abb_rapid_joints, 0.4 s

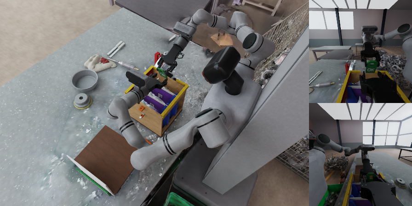R joints 38 72 -104 -93 -50 -61 118, 324 -3 345, 4 94 -35, 100 -4 0, 41. L joints -34 -85 94 81 60 78 -112, 325 20 303, -2 -95 -33, -100 2 1, 57. Camera -27 595 1090, 31 -46 -83, -83 -56 0
T_ROB_R: MoveAbsJ [37.9,71.6,-104.3,-92.5,-50.1,-60.9,118.0], vmax, fine, tool0;
T_ROB_R: g_MoveTo 41.3;
T_ROB_L: MoveAbsJ [-33.8,-85.4,94.0,81.0,60.0,77.8,-111.7], vmax, fine, tool0;
T_ROB_L: g_MoveTo 56.6;

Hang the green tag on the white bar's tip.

T_ROB_R: g_MoveTo 0.0;
T_ROB_L: MoveAbsJ [-33.7,-87.2,95.2,82.4,61.4,75.6,-112.4], vmax, fine, tool0;
T_ROB_L: g_MoveTo 57.0;
